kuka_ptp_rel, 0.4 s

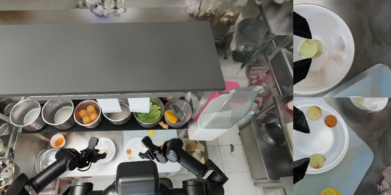R joints -13 -37 42 -126 -70 68 -34, 299 -26 75, 30 41 -86, 68 -73 -11, 54. L joints 8 75 -26 -125 80 42 23, 296 268 53, 32 -22 -92, -42 -91 7, 43. Camera 41 -37 1411, 45 -2 -90, -3 -100 0

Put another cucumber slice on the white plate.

R: PTP_REL {A1 -4.07, A2 -20.89, A3 4.96, A4 -3.43, A5 15.39, A6 -8.94, A7 27.24}
R: GRIP(64.8)
L: PTP_REL {A1 -7.07, A2 -2.81, A3 0.26, A4 -3.37, A5 -9.52, A6 7.91, A7 -8.15}
L: GRIP(39.4)
